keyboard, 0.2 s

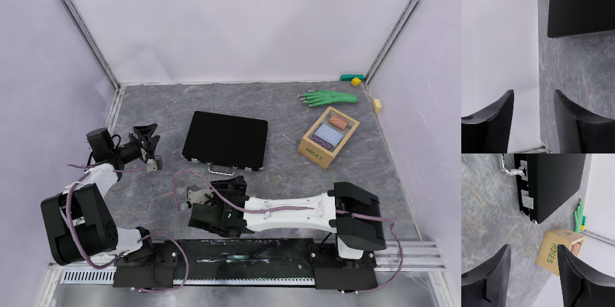R -2 722 297, -6 57 82, 13 -81 57, 49. L -274 700 484, 74 24 63, -1 94 -35, 42. Camera 859, -2 87 50, 100 3 0

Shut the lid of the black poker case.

L> x1
